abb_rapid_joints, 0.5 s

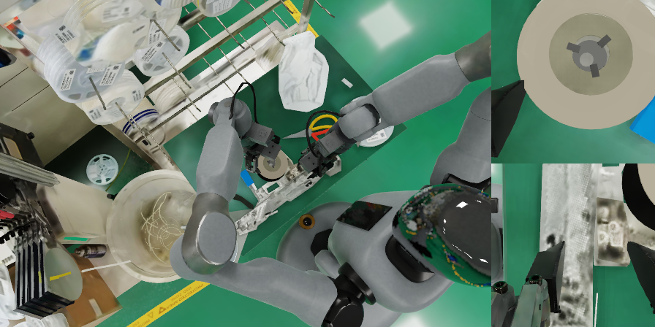R joints -94 -65 60 133 102 -16 -15, 284 -19 59, 4 40 -91, 100 -9 0, 49. L joints 120 69 -79 -90 -47 -25 71, 390 49 60, -34 -15 -93, -39 92 -1, 93. Camera 225 274 1176, 17 -15 -97, -66 -75 0
T_ROB_R: MoveAbsJ [-93.5,-65.0,59.6,132.8,102.1,-16.1,-14.6], vmax, fine, tool0;
T_ROB_R: g_MoveTo 49.0;
T_ROB_L: MoveAbsJ [120.0,69.1,-79.1,-90.5,-47.2,-25.2,70.8], vmax, fine, tool0;
T_ROB_L: g_MoveTo 92.5;

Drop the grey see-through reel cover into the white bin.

T_ROB_R: MoveAbsJ [-93.4,-64.9,59.6,132.9,102.1,-16.2,-14.7], vmax, fine, tool0;
T_ROB_R: g_MoveTo 50.0;
T_ROB_L: MoveAbsJ [119.6,65.2,-75.8,-86.3,-49.6,-23.8,71.7], vmax, fine, tool0;
T_ROB_L: g_MoveTo 65.7;
